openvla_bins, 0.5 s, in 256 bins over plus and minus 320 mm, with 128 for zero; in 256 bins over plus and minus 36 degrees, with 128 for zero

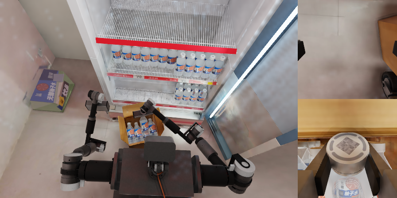R -52 133 1466, -7 22 97, 97 -19 12, 25. L -367 106 1397, 0 47 88, 100 3 -1, 82. Camera 1679, 2 -48 -88

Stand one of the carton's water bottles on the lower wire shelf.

131 122 98 179 119 135 0 128 128 128 128 128 128 255
